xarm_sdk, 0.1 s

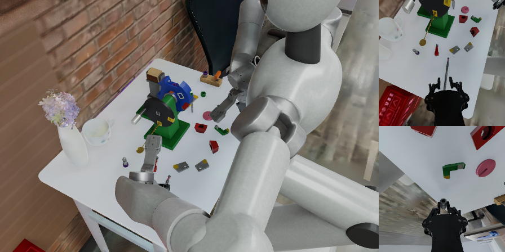R 160 -191 55, -7 -26 -96, 88 -47 6, 20. L 285 267 99, 24 -51 -82, -91 -42 -1, 29. Camera -76 710 983, 32 -60 -73, -88 -47 0
right.set_servo_cartesian([159.9, -191.1, 55.0, 176.2, 14.9, 60.7])
right.set_gripper_position(241)
left.set_servo_cartesian([285.2, 267.5, 99.3, -179.5, -34.4, -65.8])
left.set_gripper_position(353)

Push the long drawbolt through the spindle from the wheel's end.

right.set_servo_cartesian([160.0, -191.0, 55.0, 176.2, 14.9, 60.7])
right.set_gripper_position(0)
left.set_servo_cartesian([273.6, 299.4, 84.5, -178.6, -32.4, -69.8])
left.set_gripper_position(372)
